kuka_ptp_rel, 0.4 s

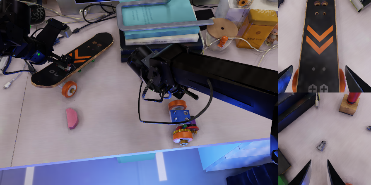R joints 34 123 93 -52 37 78, 413 -137 46, 42 -45 -79, -72 -70 1, 24. L joints -5 120 102 -46 14 29, 498 208 88, 36 -29 -89, -61 -79 2, 87. Camera 77 17 605, 49 -5 -87, -11 -99 0

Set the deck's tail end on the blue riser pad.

R: PTP_REL {A1 -0.15, A2 -0.29, A3 -0.49, A4 0.49, A5 -0.24, A6 -0.39}
R: GRIP(22.7)
L: PTP_REL {A1 0.02, A2 0.07, A3 0.05, A4 0.00, A5 0.02, A6 -0.04}
L: GRIP(87.0)
